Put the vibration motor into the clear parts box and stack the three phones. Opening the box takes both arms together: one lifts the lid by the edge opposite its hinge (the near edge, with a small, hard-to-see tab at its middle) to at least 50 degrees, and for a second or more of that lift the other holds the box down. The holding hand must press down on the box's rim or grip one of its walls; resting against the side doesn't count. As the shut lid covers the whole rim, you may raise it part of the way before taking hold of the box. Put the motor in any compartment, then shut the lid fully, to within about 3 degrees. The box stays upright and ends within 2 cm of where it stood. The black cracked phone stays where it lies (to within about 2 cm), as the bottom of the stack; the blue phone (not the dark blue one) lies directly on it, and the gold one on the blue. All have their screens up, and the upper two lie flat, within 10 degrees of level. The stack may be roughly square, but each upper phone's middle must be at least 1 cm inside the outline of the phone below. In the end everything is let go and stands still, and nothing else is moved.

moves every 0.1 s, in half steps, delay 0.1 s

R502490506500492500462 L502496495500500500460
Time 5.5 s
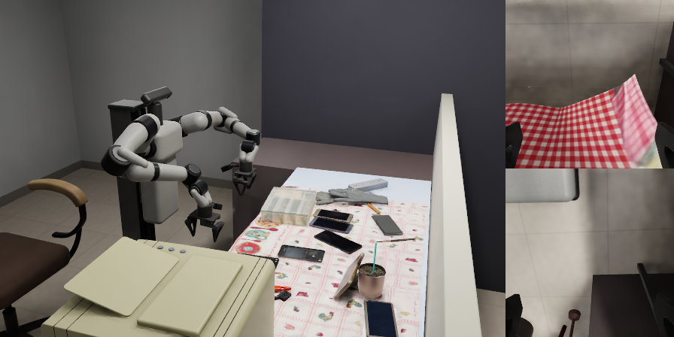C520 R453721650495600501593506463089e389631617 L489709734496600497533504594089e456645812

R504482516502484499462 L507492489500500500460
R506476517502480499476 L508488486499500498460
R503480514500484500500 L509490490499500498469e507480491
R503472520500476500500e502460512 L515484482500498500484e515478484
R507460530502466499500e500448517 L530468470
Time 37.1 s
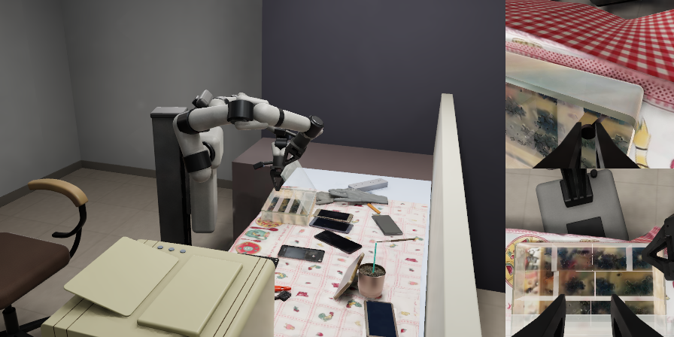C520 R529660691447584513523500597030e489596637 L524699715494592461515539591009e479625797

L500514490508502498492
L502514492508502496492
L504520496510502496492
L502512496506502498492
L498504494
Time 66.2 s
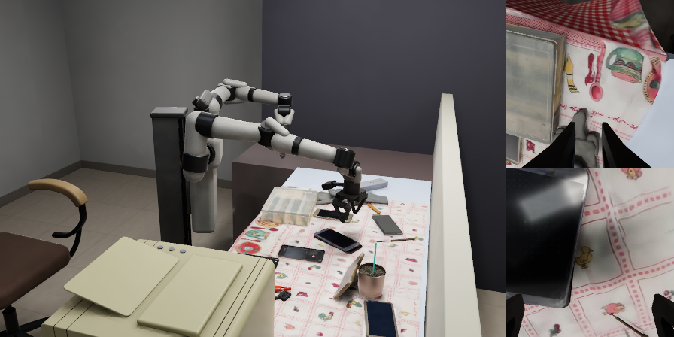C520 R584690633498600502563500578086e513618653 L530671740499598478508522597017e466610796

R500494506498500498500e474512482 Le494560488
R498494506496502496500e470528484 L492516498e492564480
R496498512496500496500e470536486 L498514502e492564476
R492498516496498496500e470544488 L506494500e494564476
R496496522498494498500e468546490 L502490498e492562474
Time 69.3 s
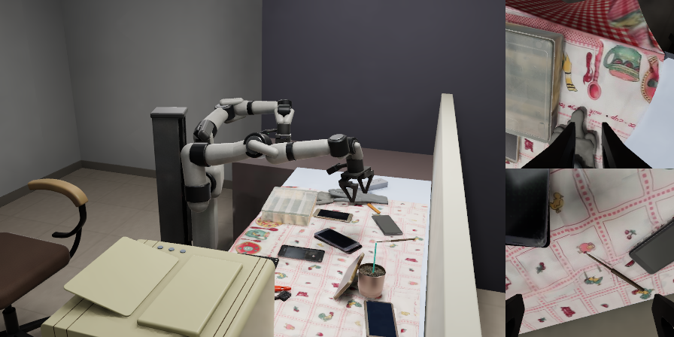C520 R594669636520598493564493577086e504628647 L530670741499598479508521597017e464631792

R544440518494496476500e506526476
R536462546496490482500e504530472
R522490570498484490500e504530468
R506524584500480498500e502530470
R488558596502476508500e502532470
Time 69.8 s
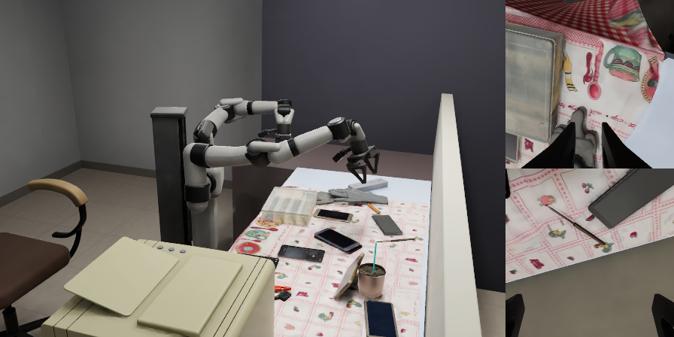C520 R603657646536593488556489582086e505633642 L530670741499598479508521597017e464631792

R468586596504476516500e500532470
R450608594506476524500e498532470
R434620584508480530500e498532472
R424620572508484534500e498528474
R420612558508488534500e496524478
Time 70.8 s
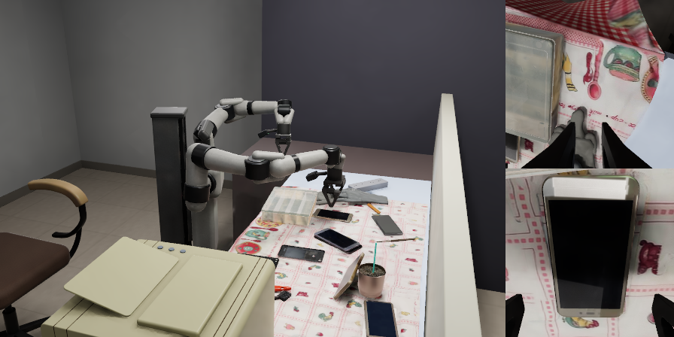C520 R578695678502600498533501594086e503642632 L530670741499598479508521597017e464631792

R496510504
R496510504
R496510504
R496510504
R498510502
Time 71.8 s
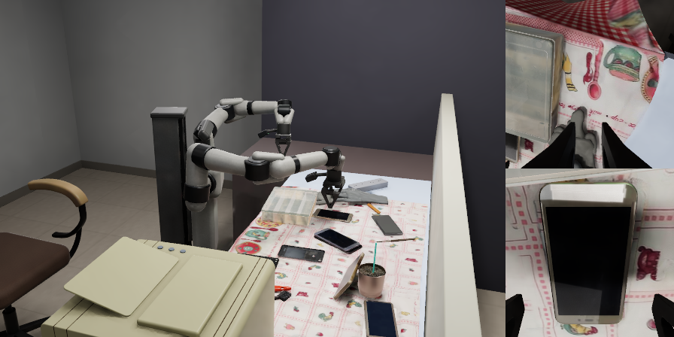C520 R577696678501600499533500594086e503643632 L530670741499598479508521597017e464631792

R500514500
R500526500
R500534498
R500536496e500494512
R502534494e498490516
R504526494498500500500
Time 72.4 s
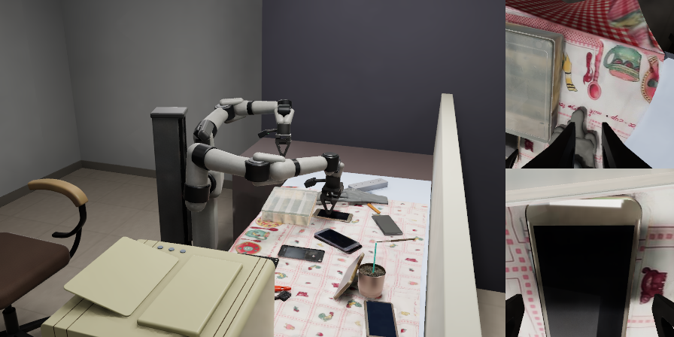C520 R576705679499600500534500594086e503644632 L530670741499598479508521597017e464632792

R506506506
R502510504
R504514500
R504516496e500496510
R502514498e500494512
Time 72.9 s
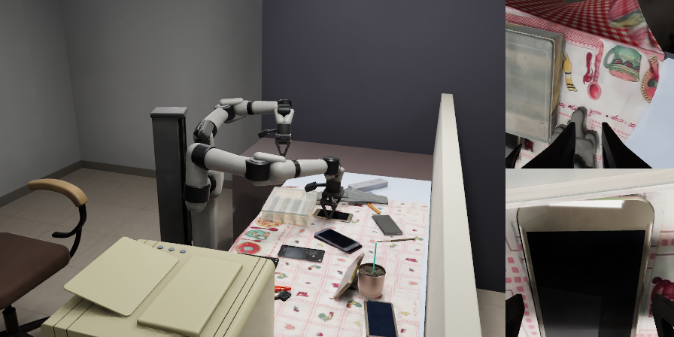C520 R576708679499600502534499594086e504644633 L530670741499598479508521597017e464632792

R502512500
R502506500
R502504502
R502502502500498498474
R502502502500498498474
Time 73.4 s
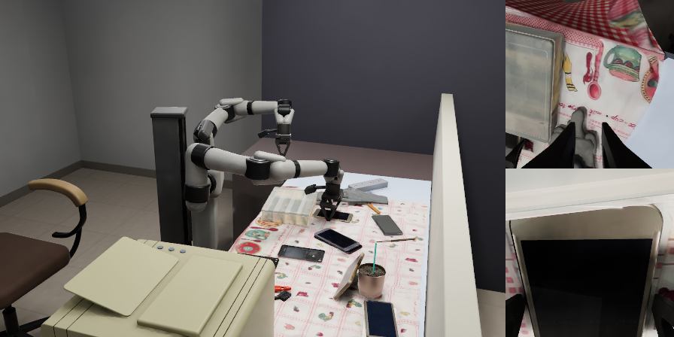C520 R576710679499600501534499594081e504644634 L530670741499598479508521597017e464632792

R502502500498498498486
R502502496498500500487
R502504498498500500487
hold
R510484494
R518464490
R514448464500508500490
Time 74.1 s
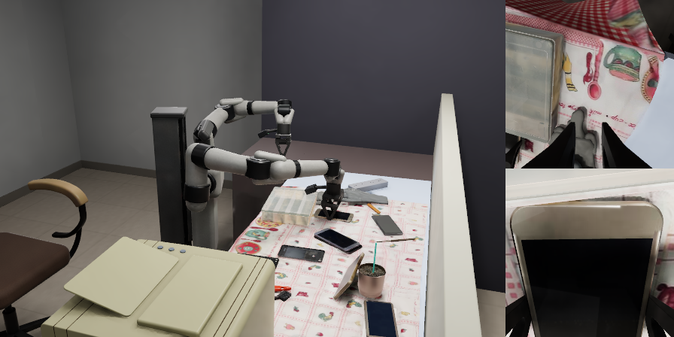C520 R577709678500600501534500594074e504643634 L530670741499598479508521597017e464632792

R502444444500514500490
R500454446500512498490e474468490
R500466458500510498490e478472498
R500476474502506498490
R500476480504506498490
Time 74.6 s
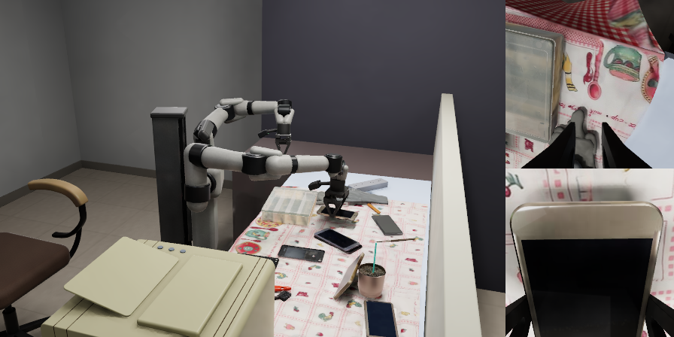C520 R578701666499600499542502591074e501639633 L530670741499598479508521597017e464632792

R500476478502506498490
R498476472502508498490
R498478474502508500490
R498478472500508500490e488484504
R496484474500508500490e488484506
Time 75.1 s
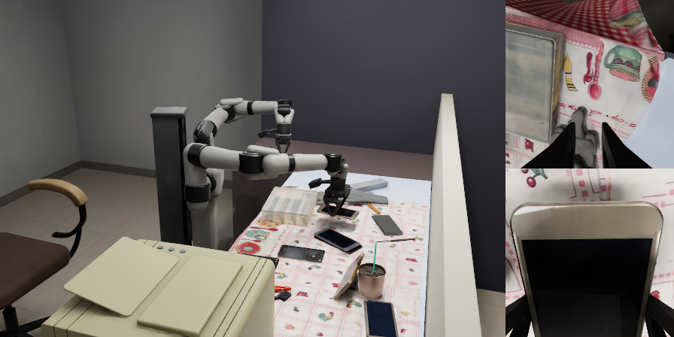C520 R577698661499600500546500589074e498637631 L530670741499598479508521597017e465632792

R500484474502508498490
R500486480504508496490
R498490472502510498490
R498490468502510498490
R498490472504512498490
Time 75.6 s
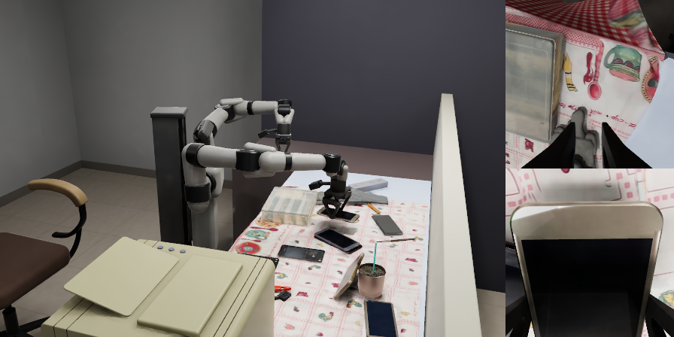C520 R577697653499600499552501585074e496635630 L530670741499598479508521597017e464632792

R498490472502512498490
R498488474502510498490e486488502
R498490478504510498490e488488502
R500490478504510496490
R500492480504508496490
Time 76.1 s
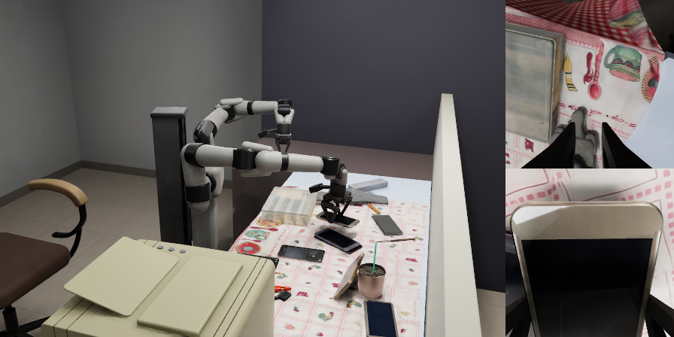C520 R575697646498600499559502581074e493634629 L530670741499598479508521597017e465632792

R498494472502510498490
R496498470502512498490
R496498474502512498490
R498496472502512498490
R500494478504510498490
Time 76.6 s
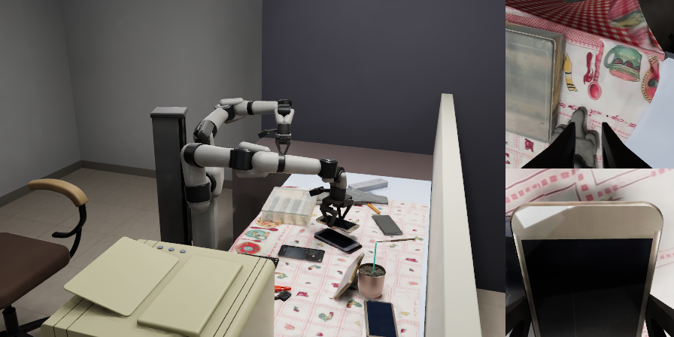C520 R574698638499600499565502576074e491634626 L530670741499598479508521597017e465632792

R498496478504510498490
R496500474502512498490
R496500470502512498490
R498498476504510498490
R500496480504510498490
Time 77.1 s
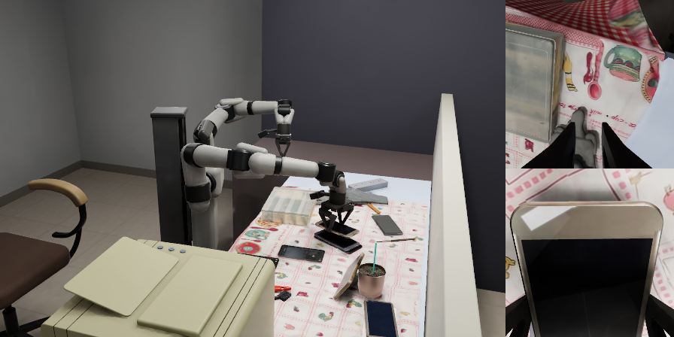C520 R573699631499600499571502570074e489634624 L530670741499598479508521597017e465632792

R500500480502510498490
R498502480502508498490
R498502482502508498490
R500500488502506498490
R500504494e500500506
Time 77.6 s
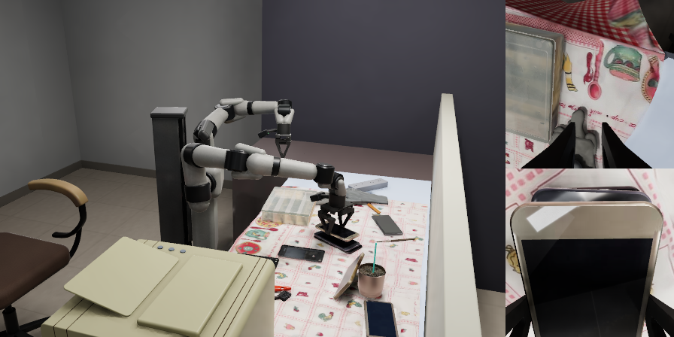C520 R572700627499600499575501566074e488634623 L530670741499598479508521597017e464632792

R502508498e502500506
R504506502
R508502508
R504506504
R502506502
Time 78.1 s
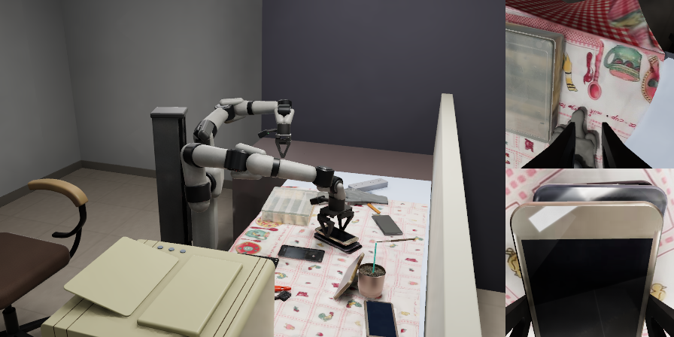C520 R572702626500600500576501565074e487634623 L530670741499598479508521597017e464632792

R502506502
R502508500
R500510498
R500510498
R500510498
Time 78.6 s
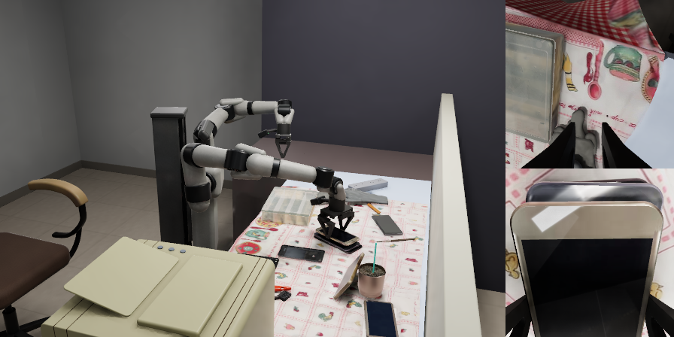C520 R572703626501600500576499565074e488634623 L530670741499598479508521597017e464632792

R502512500
R502512500
R500512498
R500510500
R502506502
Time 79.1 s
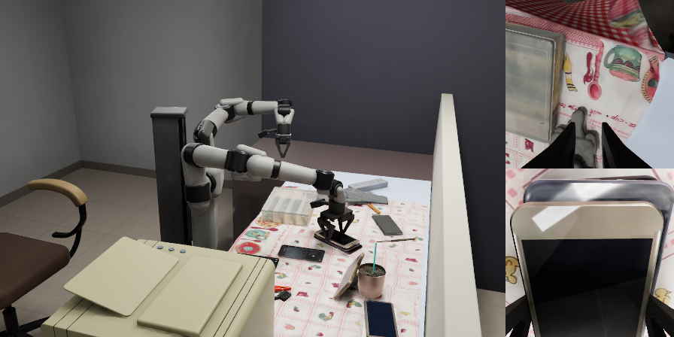C520 R572705625501600500576499565074e488634623 L530670741499598479508521597017e464632792

hold
hold
hold
R502502500500502500514
R502502500500502500514
R500502500500502500511
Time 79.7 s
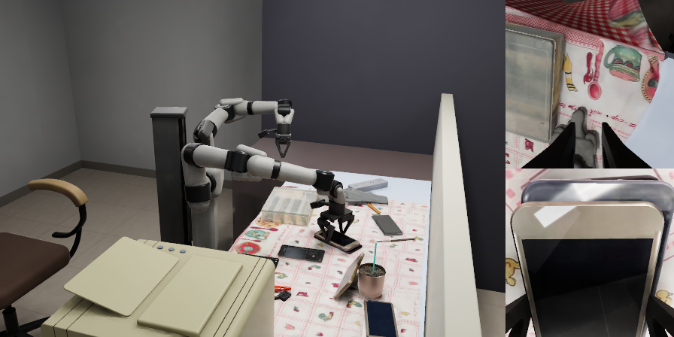C520 R572706625501600500576499565081e488635623 L530670741499598479508521597017e464632792

hold
hold
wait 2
R500478500
R500452500
R494422506
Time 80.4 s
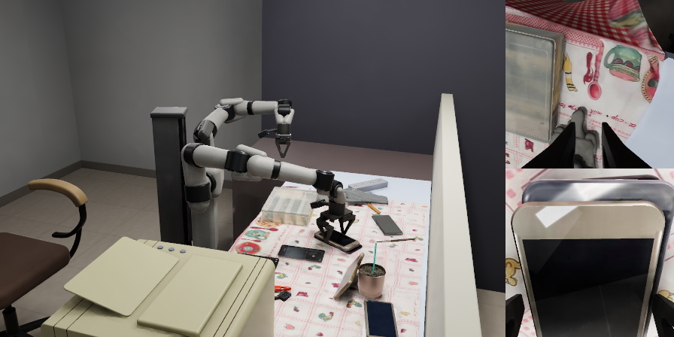C520 R572705625500600500577500564087e487634623 L530670741499598479508521597017e464632792

R492402512
R482394522
R472400528
R470422526
R476444522
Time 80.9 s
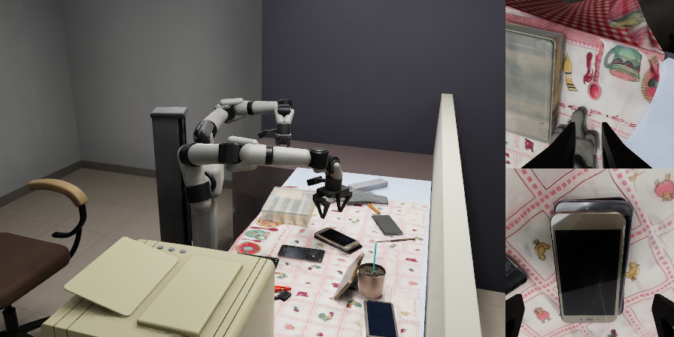C520 R568683631500600500576500564087e482627624 L530670741499598479508521597017e464632792

R486472510
R492492500
R494500496
R496500496
R496498496
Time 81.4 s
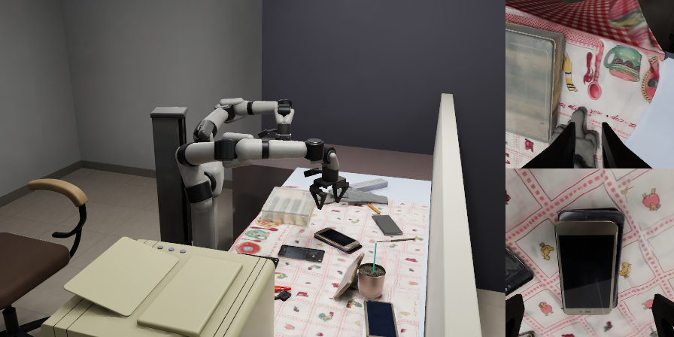C520 R566678633501600500576499565087e479625625 L530670741499598479508521597017e464632792

R496500496
hold
hold
hold
hold
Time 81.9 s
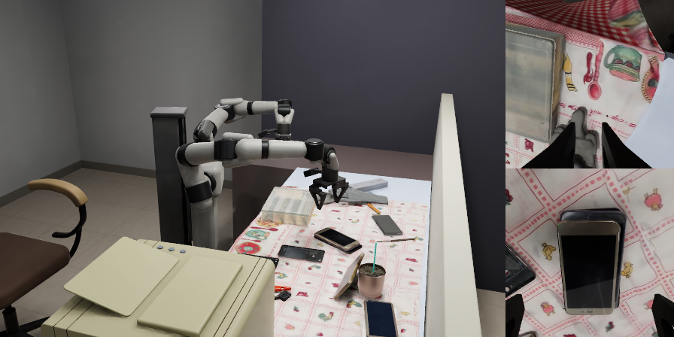C520 R566678633500600500577500564087e478625625 L530670741499598479508521597017e464632792

hold
hold
hold
hold
hold
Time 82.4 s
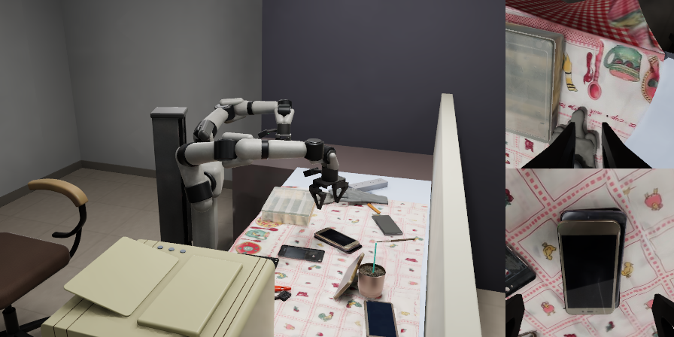C520 R566678633500600500577500564087e478625625 L530670741499598479508521597017e464632792

hold
hold
hold
hold
hold
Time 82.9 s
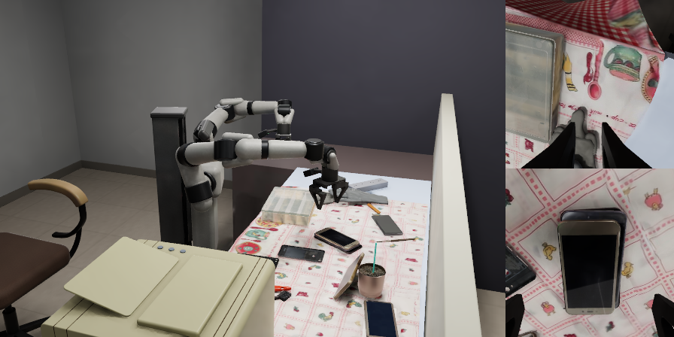C520 R566678633500600500577500564087e478625624 L530670741499598479508521597017e464632792

done
